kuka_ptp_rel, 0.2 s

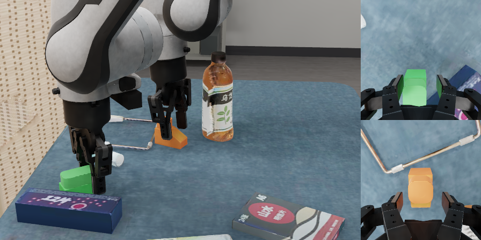R joints 8 18 -9 -137 9 149 -32, 474 -253 39, -10 3 -99, -35 -94 1, 56. L joints -22 35 -3 -108 3 143 69, 577 -12 39, 0 0 -100, -64 77 0, 47. Camera 307 754 481, 14 -91 -38, -99 -15 0

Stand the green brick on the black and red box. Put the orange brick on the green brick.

R: PTP_REL {A1 0.20, A2 0.13, A3 -0.17, A4 0.06, A5 0.19, A6 0.09, A7 -0.15}
R: GRIP(56.2)
L: PTP_REL {A1 0.04, A2 0.06, A3 -0.03, A4 0.09, A5 0.03, A6 -0.05, A7 -0.01}
